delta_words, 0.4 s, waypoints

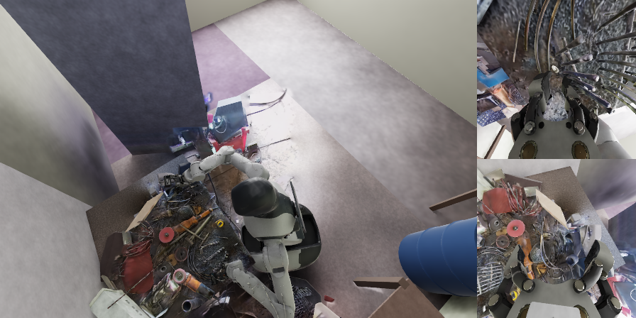R -431 1395 507, -78 59 -21, -26 0 96, 121. L -97 1678 45, -36 93 5, -28 -16 95, 18. Camera 1713, 0 89 45, 100 0 0

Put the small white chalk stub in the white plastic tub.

L left 1 down 21 tipaway 0 close 1
